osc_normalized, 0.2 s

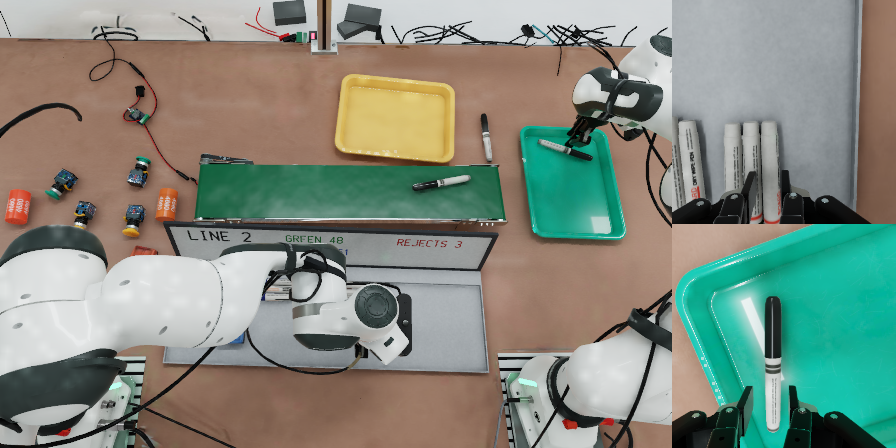R 628 -674 68, -1 0 -100, -92 38 1, 34. L 125 -81 50, 1 -1 -100, -100 5 -1, 24. Camera 7 3 1092, 34 -3 -94, -1 -100 3

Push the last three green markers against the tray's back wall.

[0.000, 0.000, 0.000, 0.000, 0.000, 0.000, 0.24, -0.078, 0.023, -0.024, 0.000, 0.000, 0.000, 1.00]
